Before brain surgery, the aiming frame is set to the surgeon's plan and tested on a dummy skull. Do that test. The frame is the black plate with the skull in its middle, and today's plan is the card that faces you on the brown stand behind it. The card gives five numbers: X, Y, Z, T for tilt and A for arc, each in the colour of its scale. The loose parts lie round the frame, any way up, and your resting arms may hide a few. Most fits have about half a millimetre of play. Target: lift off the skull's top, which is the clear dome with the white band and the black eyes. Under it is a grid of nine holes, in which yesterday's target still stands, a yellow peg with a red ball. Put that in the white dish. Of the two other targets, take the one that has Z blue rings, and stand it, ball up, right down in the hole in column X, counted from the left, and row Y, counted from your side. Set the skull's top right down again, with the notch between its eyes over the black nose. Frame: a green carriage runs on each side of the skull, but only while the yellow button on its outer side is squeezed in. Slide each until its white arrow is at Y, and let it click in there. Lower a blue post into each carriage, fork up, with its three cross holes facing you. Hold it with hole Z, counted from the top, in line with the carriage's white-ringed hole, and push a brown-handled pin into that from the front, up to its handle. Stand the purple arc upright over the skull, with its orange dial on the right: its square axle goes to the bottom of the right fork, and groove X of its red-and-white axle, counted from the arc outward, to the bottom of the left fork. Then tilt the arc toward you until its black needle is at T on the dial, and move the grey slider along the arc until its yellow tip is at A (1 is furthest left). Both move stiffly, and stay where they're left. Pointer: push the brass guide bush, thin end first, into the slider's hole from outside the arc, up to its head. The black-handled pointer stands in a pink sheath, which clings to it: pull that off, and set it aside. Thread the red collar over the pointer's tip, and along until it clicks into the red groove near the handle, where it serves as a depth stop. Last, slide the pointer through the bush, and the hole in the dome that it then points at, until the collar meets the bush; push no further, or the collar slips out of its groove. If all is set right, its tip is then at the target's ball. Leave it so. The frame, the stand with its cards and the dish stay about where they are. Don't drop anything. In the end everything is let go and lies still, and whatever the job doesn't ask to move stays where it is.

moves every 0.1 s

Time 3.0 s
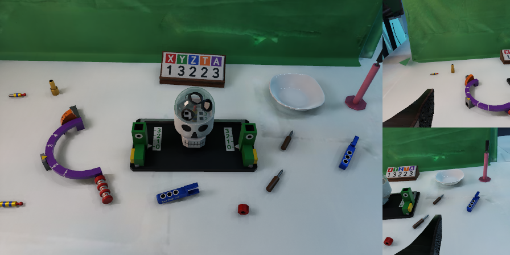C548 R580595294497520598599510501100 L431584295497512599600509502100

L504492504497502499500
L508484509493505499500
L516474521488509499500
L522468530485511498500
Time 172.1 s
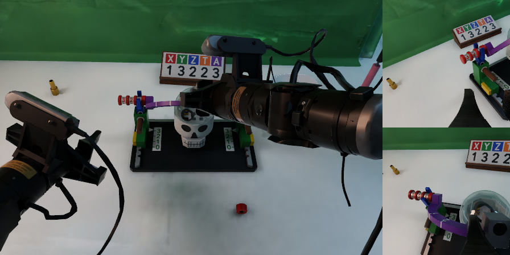C548 R508598354461556573592526529034 L462599337526537589590523464030

R504503496497503501500 L493509542489494500500
R505499492 L491510542489493500500
R506496488 L489511542488493499500
R505497490 L493509529492496500500
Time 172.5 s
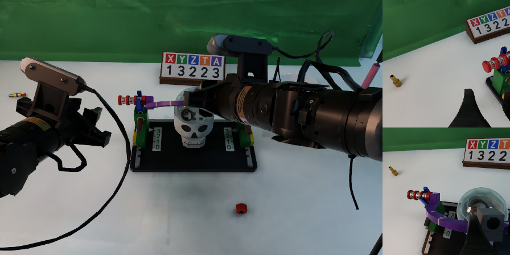C548 R510597352462556574593528526034 L459601351519547586593520469030

R504496489 L490510528492495499500
R505496487 L487512532491494499500
R506494485 L484512538489493499500
R505496488 L488510528492495499500
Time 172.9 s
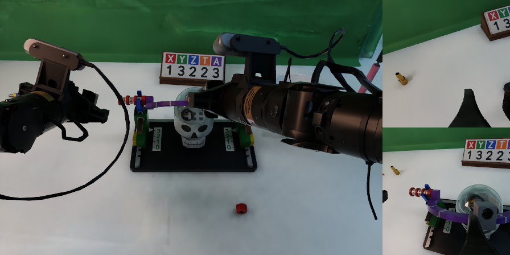C548 R511594349462556574593528526034 L454604362514555583595516473030

R502500493 L486512527492495499500
R501502496 L482514529491495499500
R500503497 L479515534489494498500
R500504497 L484512525492495498500
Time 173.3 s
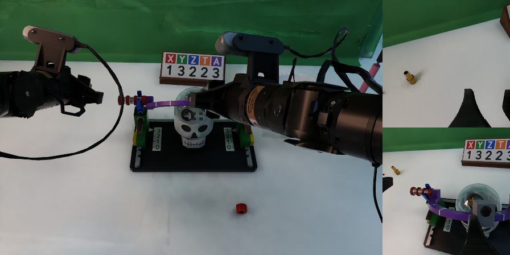C548 R512594348463556574593528526034 L449607371509562578597513478030

R500503497 L482513523492496498500
R500502497 L478515525491495498500
R500501499 L475517529489494498500
L480514521492495498500
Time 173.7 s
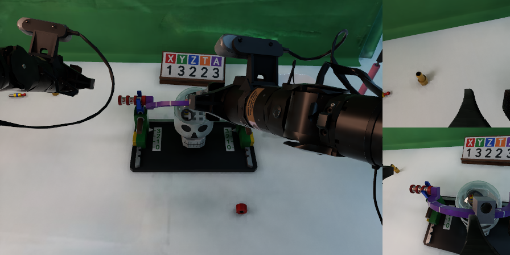C548 R512594348463557573593527526034 L442611380506568573598509483030

L478516519491495498500
L474517520491495498500
L471518522490494498500
L476516516492495498500
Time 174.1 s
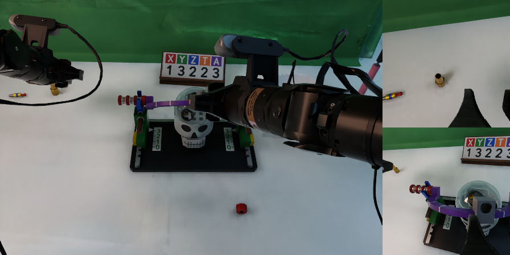C548 R512594348463557573593527526034 L433615387504575566599505489030

L479515512493496498500
L481513509494497498500
L483512508494497499500
L485511507495497499500
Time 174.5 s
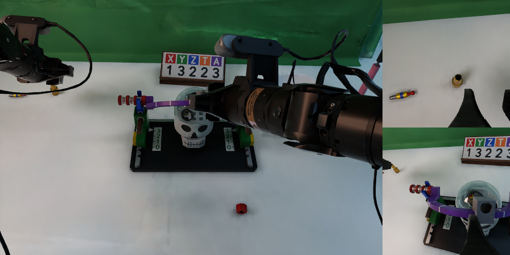C548 R512594348463557573593527526034 L427618390502579562600503492030

L488510506495498499500
L489509504496498499500
L490508504496498499500
L491507504497498499500
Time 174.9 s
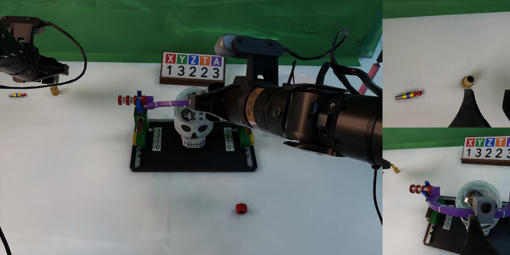C548 R512594348463557573593527526034 L424620391502581559600502494030

L491507504497498499500
L491507503497498499500
L494507502
L496506501
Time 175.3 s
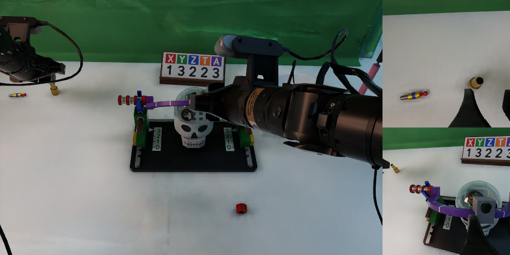C548 R512594348463557573593527526034 L422621392502582557600501496030

L498504501
L499503501
L499503501
L499503501
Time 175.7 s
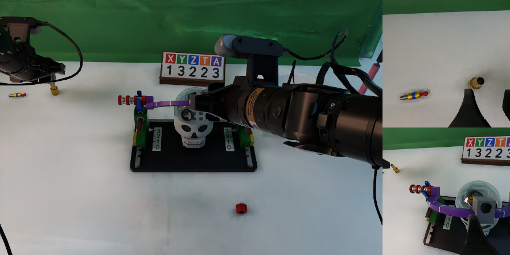C548 R512594348463557573593527526034 L422621392502582557600500496030

L499503501
L499502500
hold
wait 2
L499508506500505501500
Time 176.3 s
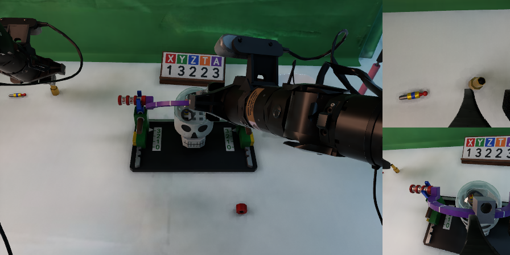C548 R512594348463557573593527526034 L422622393502582557600500496030

L499516511500510501500
L500519513500510501500
L503519513500507500500
L504514511500503499500
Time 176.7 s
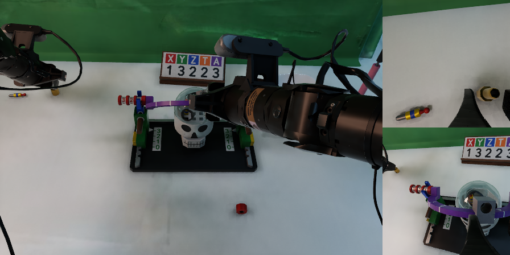C548 R512594348463557573593527526034 L421629397506583556599501488030

L505509508
L504504505
L504501502
L503499501
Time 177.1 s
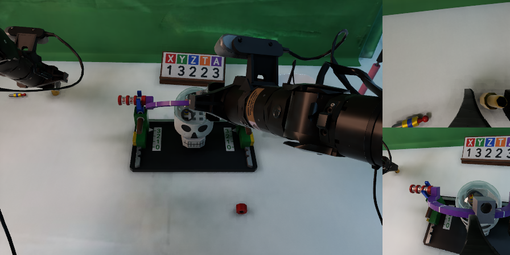C548 R512594348463557573593527526034 L421631398506583556599501488030

L503499501
L503499501
L503499501
L503499500501501500469
L502500500501501500469
L502500500500501500484
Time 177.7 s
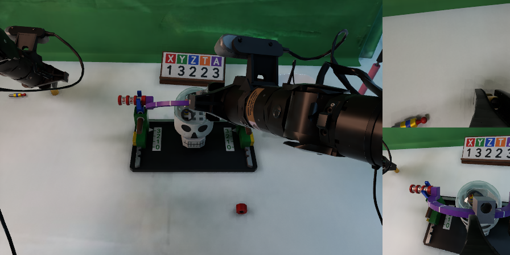C548 R512594348463557573593527526034 L421630398507582556599501487011

L501500500500500500490
L500500500500500500490
L501500500500500500490
L500494500
L500489500
L500482500
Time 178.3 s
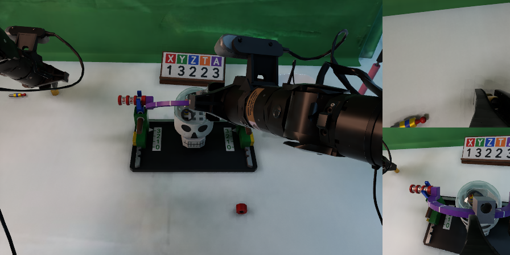C548 R512594348463557573593527526034 L421630398507583555599500487011

L500475500
L499476501
L499481502
L499486502
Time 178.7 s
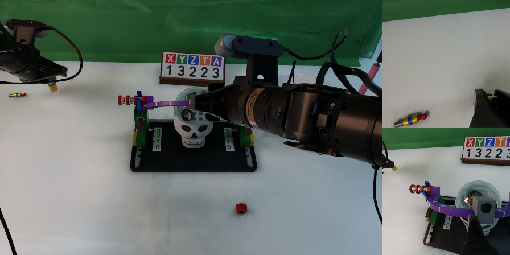C548 R512594348463557573593527526034 L422627398508583555599500487011

L499489501
L498490502
L498490502
L499491502
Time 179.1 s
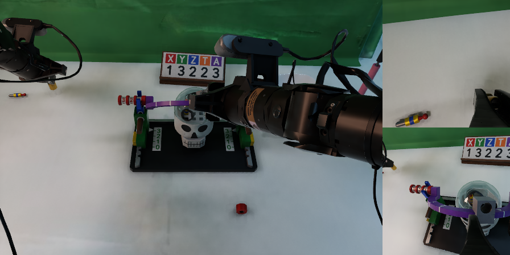C548 R512594348463557573593527526034 L422625398507583555599500487011

L499493501
L499497500
hold
hold
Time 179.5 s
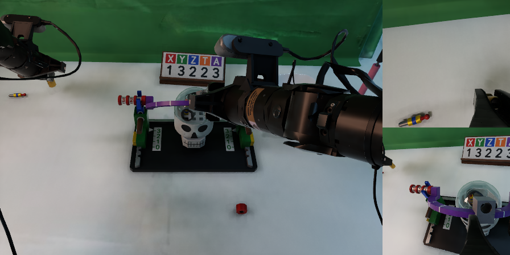C548 R512594348463557573593527526034 L421624398507582556599501487011

hold
R513505503499501497500
R526509506497503493500
R537515505495504490500 L507497498500499497490
R544518504493505488500 L514494497500498494490
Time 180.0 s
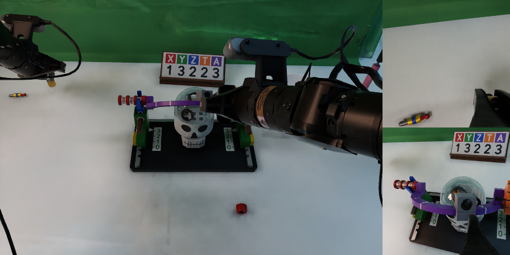C548 R519598349469562572595521523034 L422623398507582556599500487011

R538515501493503490500 L516494496500498493490
R534515497492501490500 L527489494500496489490
R533516494490499491500 L536486491499495485490
R527514494491499493500 L534486492499496486490
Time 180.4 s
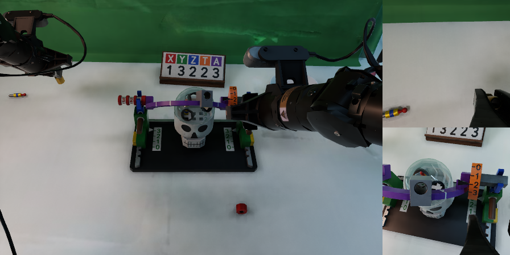C548 R530603348477572565597512521034 L429619396514581557599489492011

R519508497495500498500 L536484491499496484490
R513502500498500502500 L537484489498496483490
R509499503500501503500 L534486489498496484490
R502492509505502508500 L536484488497496484490
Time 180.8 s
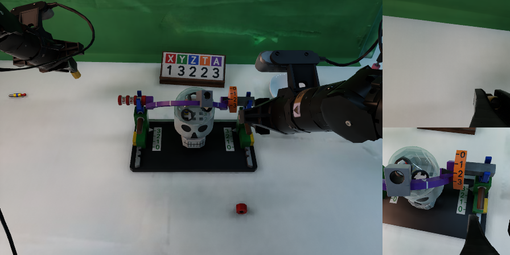C548 R534605347477575562597513520034 L438614394523579557597475496011

R496485514509504513500 L537483487497496483490
R495484516509504513500 L533485488497496485490
R494481516509505515500 L535484487497496484490
R493480515509505517500 L536482485496496483490
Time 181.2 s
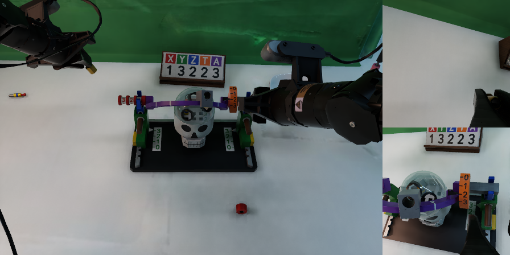C548 R531601352470566569595524518034 L449607389534575557591458502011

R494483513508505515500 L533484486496497484490
R493481512508504516500 L534482484496497484490
R493480511508503518500 L535481483495497483490
R494482510507502516500 L531483484495498484490
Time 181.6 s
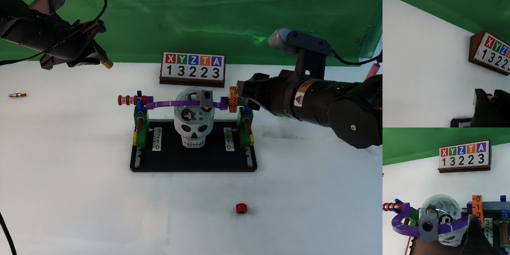C548 R528596355463554576591539516034 L459600385544571556582443507011

R493481509506501517500 L532482483495498484490
R491480507506499518500 L533481481495498483490
R491483505505499516500 L530483483495498485490
R491483503505498516500 L531481481495498484490
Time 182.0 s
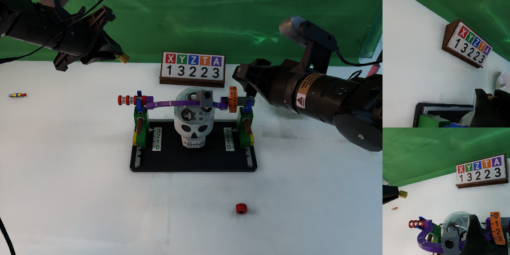C548 R525589357455541579583553519034 L468593380553565555572431512011

R490482502505498517500 L532480479494498483490
R492484501504498516500 L528482481494499485490
R491484499504497517500 L529480480494499484490
R491483498503496518500 L530479478493499483490
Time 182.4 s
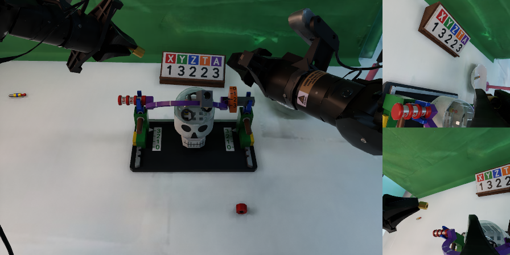C548 R522583358447529580571566523034 L476586374561558553559421518011

R492485498502496516500 L527482481494499485490
R491484496502494516500 L527480479493500484490
R490483494502493517500 L527479477492500483490
R492486493502494515500 L524482479493500485490
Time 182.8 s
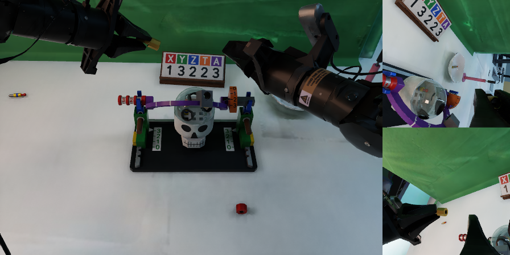C548 R518577356439516578557578528034 L484579368569551551545414525011

R491485491501493515500 L525480477493500484490
R491484489500492516500 L526477475492501483490
R493487491500493514500 L522481479493501485490
R493486488500491515500 L522479477492501484490
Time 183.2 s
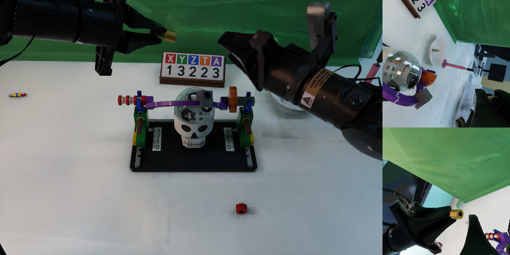C548 R515572354432505573541585532034 L490572361576542549530410531011

R493485487499490516500 L522478475492501483490
R494488488499491514500 L520481477493501486490
R494489487499491512500 L518482478493502487490
R496491488499492511500 L516484480493502488490
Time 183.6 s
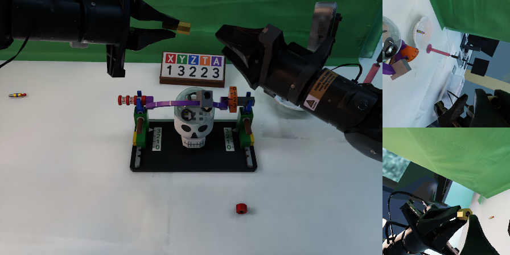C548 R513567350426495567525591534034 L496565354582534547517409537011

R497492488498492510500 L514485482493502488490
R497493490498493509500 L513488484494502490490
R498496492499494506500 L510492488495502492490
R498496492499494506500 L507496492497502495490
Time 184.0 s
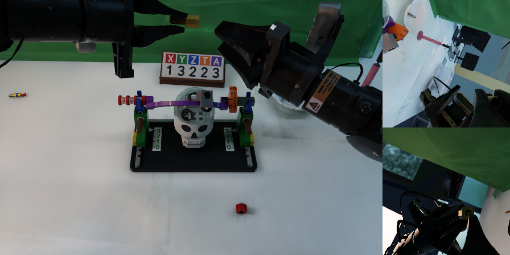C548 R511564347422489562514593535034 L498561350585529545509409541011

R499496492499494506500 L505499495498501497490
R499496491498494507500 L505501496
R499496491498494506500 L504501496
R499497491498494506500 L504501497
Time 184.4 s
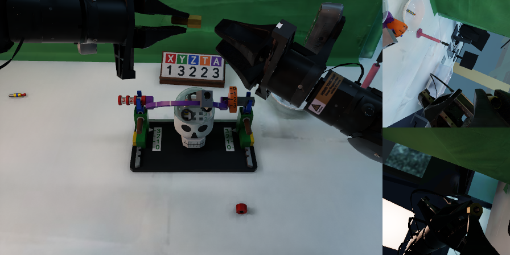C548 R511562345420484558506594534034 L499561350585528544508410542011

R499497491498494506500 L503501498
R500498493499496505500 L503501499
R501500496499497503500
R501501498
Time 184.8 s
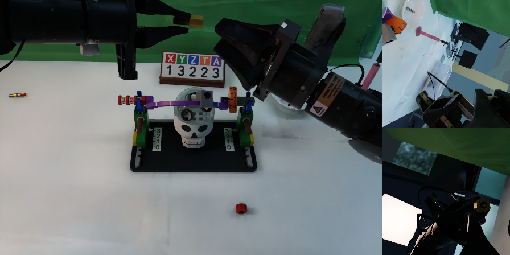C548 R510561343419481555501594533034 L500560349586527544507410542011

R501501499
R501501498
R501501499
R501501499
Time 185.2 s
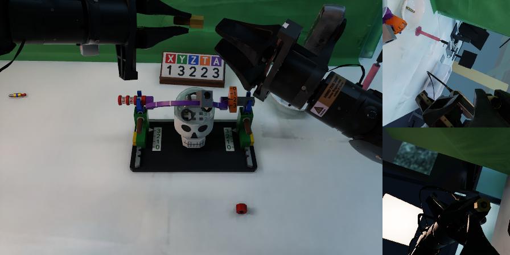C548 R510561343418481555500594533034 L500560349586527544507410543011

hold
hold
hold
hold
R493498504
